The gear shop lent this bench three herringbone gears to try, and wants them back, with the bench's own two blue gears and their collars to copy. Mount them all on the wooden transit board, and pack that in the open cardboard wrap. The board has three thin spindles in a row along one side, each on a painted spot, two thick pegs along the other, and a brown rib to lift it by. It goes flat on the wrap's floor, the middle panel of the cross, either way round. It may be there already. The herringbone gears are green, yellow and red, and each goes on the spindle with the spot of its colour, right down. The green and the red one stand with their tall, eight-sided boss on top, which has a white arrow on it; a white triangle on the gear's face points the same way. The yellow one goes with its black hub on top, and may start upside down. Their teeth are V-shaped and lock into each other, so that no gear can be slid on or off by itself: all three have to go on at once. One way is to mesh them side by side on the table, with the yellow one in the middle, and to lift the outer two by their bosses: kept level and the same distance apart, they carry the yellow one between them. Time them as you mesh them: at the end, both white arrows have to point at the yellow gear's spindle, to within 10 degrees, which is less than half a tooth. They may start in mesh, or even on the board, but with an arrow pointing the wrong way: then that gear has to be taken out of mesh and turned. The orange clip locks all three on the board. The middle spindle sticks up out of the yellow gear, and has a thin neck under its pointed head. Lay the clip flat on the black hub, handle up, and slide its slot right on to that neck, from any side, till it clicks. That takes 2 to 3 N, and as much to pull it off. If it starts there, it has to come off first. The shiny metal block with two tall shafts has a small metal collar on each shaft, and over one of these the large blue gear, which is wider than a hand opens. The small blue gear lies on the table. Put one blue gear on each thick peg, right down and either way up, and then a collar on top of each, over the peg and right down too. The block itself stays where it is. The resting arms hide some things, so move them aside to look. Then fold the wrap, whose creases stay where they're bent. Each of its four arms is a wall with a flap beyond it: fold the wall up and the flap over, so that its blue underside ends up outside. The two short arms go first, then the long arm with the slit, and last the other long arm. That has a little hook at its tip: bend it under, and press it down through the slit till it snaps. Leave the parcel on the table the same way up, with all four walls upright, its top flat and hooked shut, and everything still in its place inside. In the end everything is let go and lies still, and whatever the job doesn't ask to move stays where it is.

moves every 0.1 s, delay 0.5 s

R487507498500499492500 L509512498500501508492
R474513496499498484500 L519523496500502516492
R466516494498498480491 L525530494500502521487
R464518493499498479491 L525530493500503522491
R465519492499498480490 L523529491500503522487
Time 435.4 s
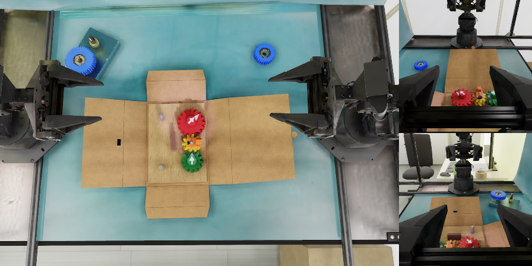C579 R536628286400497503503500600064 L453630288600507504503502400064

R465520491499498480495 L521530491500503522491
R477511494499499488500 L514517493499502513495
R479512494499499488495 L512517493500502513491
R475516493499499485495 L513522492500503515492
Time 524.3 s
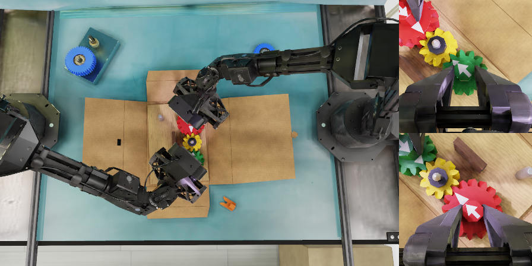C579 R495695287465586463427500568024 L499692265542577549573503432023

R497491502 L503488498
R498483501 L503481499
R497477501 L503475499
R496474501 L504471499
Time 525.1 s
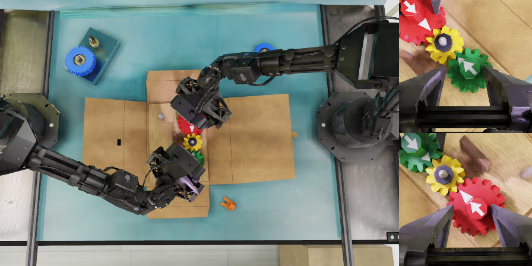C579 R497693286467587462427502568047 L497691266540577550574505433047

R521495534503502494500 L474490529496499506500
R515497524502502496500 L482494522497499504500
R517498523502501495495 L481495521497500505500
R521501524502500494495 L477496522496501506500
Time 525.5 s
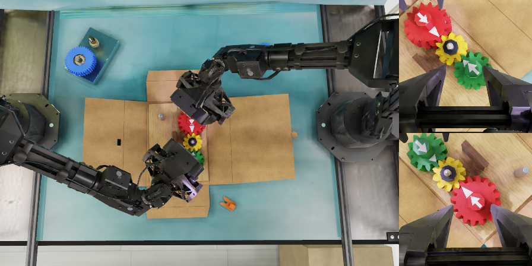C579 R499686288469587463427503568047 L495682266539578549573506432047

R526501530503501493500 L473495527496500506500
R520501525503501495500 L481496522497499504500
R520501524503501494500 L480497521497500505500
R522501526503500493500 L476497523497501506500
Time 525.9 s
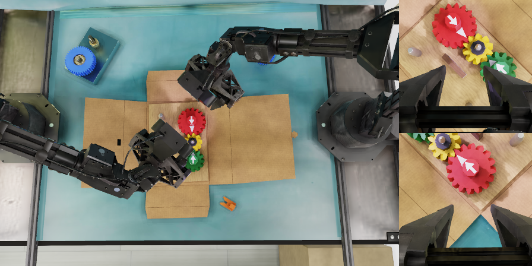C579 R506684298474590466428505569046 L487679274533582546573508432047

R526501530503500493500 L473496528496500507500
R520501525502500495500 L480497522497499505500
R519501525502500495495 L479499521497499505495
R523501526503500493495 L475499523496500507495
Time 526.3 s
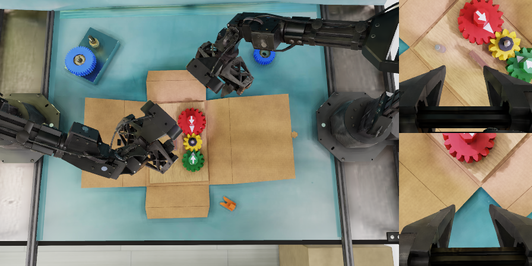C579 R513685307481593469429509570043 L478678281527586542572511431047

R526501531503500492500 L472497527496500507500
R519501525503500495500 L479499522497499505500
R517501525503501495500 L478500521497499506500
R519502528503500494500 L475500523496500507500
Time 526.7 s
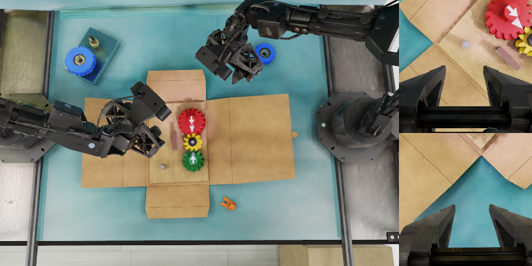C579 R521685317488595472430512571042 L470677289521590538571513430046

R524502533503500493500 L471498528496499508500
R519503527502500494500 L479499521497499506500
R518503526503500494494 L479500520497499506500
R519504528503500493494 L475500523496500507500
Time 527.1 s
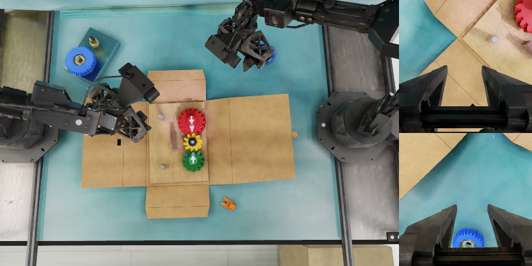C579 R529686325495597475432515571039 L462676297515593535570515430043

R523504533503500492500 L470499528496499508500
R517503526502500494500 L479500521497498506500
R510509516501500496500 L479501520497499506500
R504515510 L476501522496501507500
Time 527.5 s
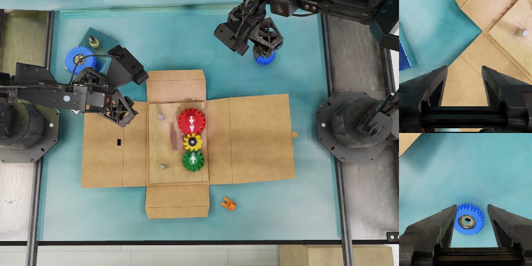C579 R538686335502598478433518572037 L452675305507595530568518428043

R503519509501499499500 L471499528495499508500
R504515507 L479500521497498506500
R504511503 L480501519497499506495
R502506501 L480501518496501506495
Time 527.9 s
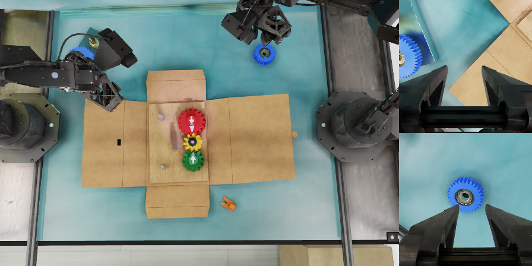C579 R545687344510598481436521574033 L443674313500596526566520428043

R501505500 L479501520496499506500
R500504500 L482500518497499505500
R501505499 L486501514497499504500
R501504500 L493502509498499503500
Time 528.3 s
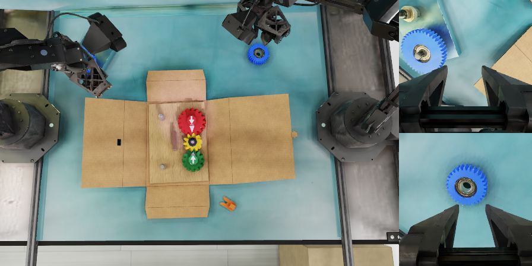C579 R546691346510598483435520574033 L434674320493597522564522426042

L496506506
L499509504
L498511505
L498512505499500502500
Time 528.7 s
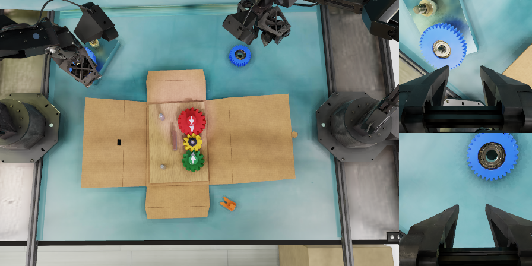C579 R546692346511598483435520574033 L426673326487597519562523425038

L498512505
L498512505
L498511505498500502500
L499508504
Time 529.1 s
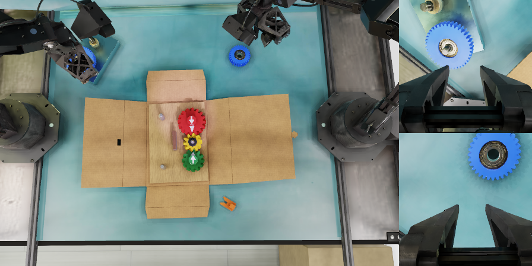C579 R547693346511598482435521573033 L424674328486597518563523425038

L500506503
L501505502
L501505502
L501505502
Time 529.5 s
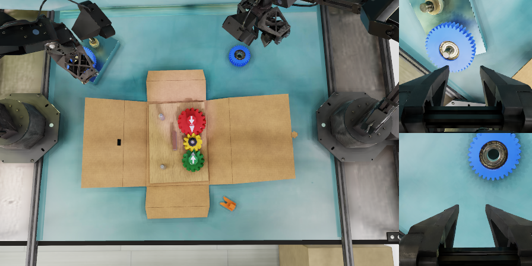C579 R547693346511598482435521573033 L423677329486597518562523425038

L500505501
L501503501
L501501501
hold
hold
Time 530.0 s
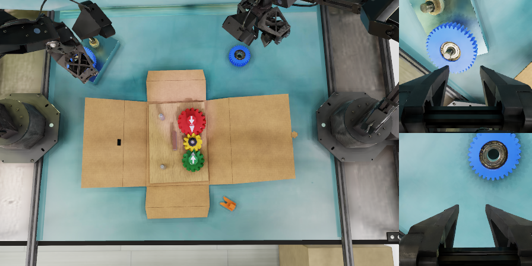C579 R547693346511598482435521573033 L423677329485597517562523425038

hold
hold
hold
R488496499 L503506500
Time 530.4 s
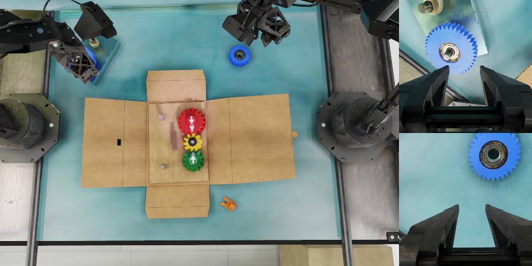C579 R547693346511598482435521573033 L423679329484597516562523425038

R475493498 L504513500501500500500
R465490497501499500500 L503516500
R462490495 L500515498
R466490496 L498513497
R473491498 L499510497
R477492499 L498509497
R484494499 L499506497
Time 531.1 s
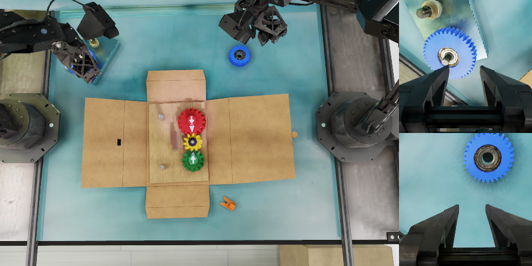C579 R545692347512598482436521574033 L424680330484597516562523425038

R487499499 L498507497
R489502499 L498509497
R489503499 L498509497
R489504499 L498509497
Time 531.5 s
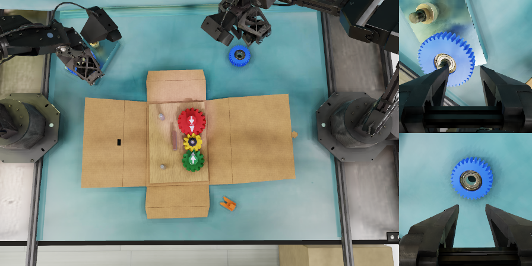C579 R533690345513598483435522573033 L424685330485597517562523425038

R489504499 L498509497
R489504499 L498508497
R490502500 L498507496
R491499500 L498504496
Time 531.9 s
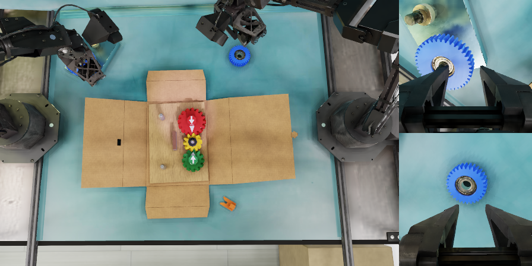C579 R531691345513597482435522573033 L424687330485597517562523425038

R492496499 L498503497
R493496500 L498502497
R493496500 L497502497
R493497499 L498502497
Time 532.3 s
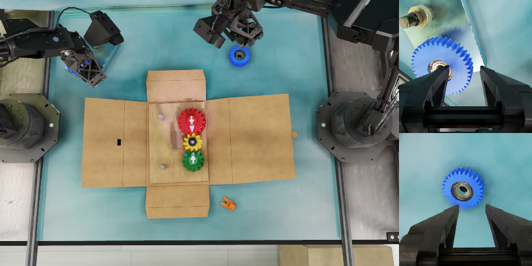C579 R530693345514597482435522573033 L424689330485597517562523425038

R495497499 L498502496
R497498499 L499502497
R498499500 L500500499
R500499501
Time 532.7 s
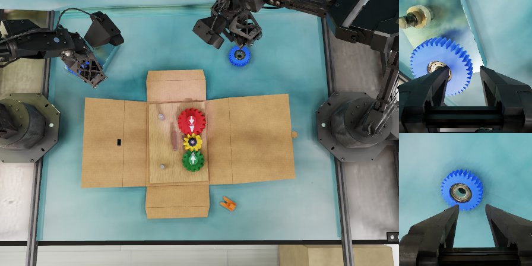C579 R529694345513597482435522573033 L424689330485597517562523425038

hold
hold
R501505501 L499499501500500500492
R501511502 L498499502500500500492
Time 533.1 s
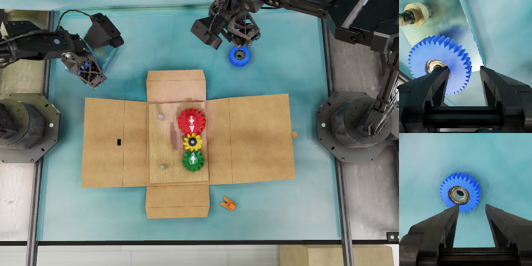C579 R528693344512598483435521573033 L424690330484597517562523425038

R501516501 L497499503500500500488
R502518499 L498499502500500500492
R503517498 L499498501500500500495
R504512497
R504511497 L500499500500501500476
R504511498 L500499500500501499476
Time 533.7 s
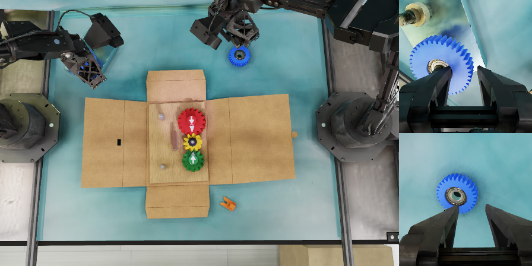C579 R527694345511598484434520573033 L424690330484597517562524425030

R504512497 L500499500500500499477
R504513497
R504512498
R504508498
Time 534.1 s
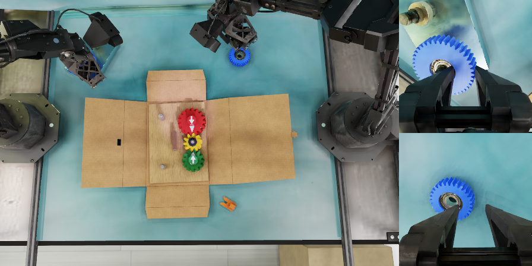C579 R526698345511598484434519573033 L423690330483597517562524425024

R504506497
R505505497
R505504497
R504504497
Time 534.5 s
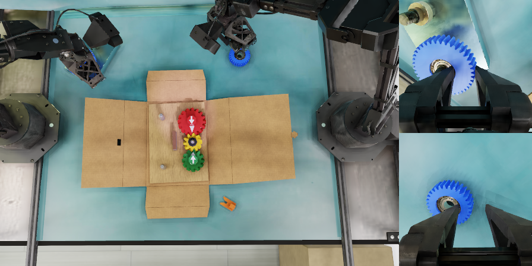C579 R526701345511598484435519573033 L423690330483597517562524425024

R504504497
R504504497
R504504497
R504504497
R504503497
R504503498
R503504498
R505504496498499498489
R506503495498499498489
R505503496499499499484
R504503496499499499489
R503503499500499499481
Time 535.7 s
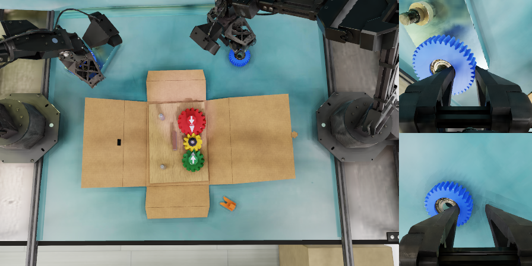C579 R526702345511598484435519573033 L423689330484597518562524425024

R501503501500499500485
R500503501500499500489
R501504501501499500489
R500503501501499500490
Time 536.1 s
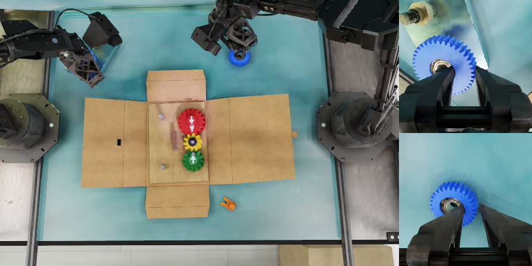C579 R528701344512598483435521573018 L423689330484597518562524425024

R502505500
R502505499
R503505499
R502505499
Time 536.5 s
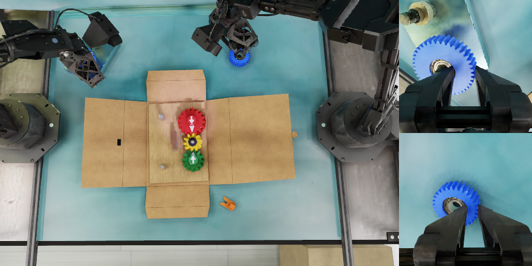C579 R528701344512598483435521573007 L423689330484597517562524425024

R503505500
R503505500
R503505499
R502505499
R503505500
R503505500
R502505499
R503505500
R502505499
R503502500
R502499499
R502497500
R502494500
R503493499499500499532
R503492498499500499532
R501493500500500500522
R499493501501500501505
R499493501
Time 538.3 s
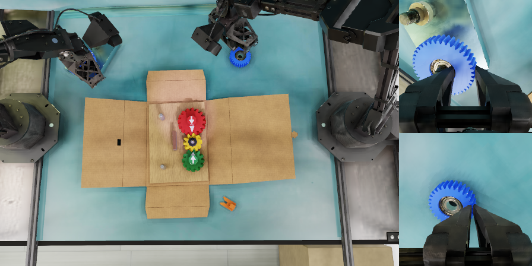C579 R528701344512598483434520573000 L423689330484597517562524425024

R499493501
R499494501
R499495501
R499497501
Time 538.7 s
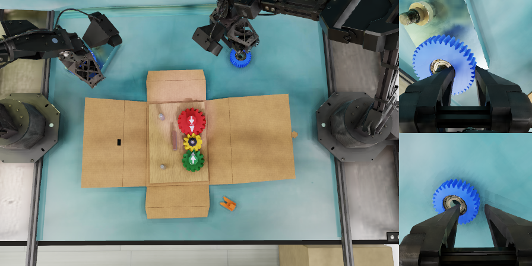C579 R529700343514597482435523572031 L423689330484597517562524425024

R499500501
R500501500
R501502500
R500503500
R500503501
R500503501
